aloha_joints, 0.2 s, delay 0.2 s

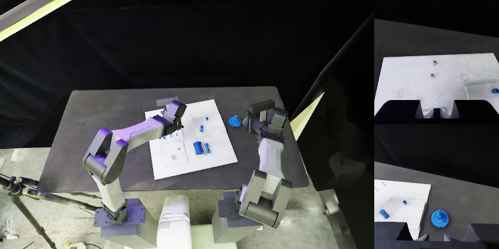R joints -27 65 37 -4 -37 -20, 325 -311 140, 87 23 -42, 26 -97 0, 26. L joints -39 102 68 -13 -26 -34, 376 8 81, 74 -4 -67, 4 -99 11, 9. Camera -196 -26 926, 56 -2 -83, -6 -100 -2
[-0.686, 1.780, 1.179, -0.231, -0.455, -0.599, 0.13, -0.463, 1.136, 0.651, -0.071, -0.642, -0.357, 0.36]

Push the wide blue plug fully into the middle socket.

[-0.686, 1.660, 0.824, 0.106, -0.503, -0.703, 0.00, -0.463, 1.136, 0.651, -0.071, -0.642, -0.357, 0.36]
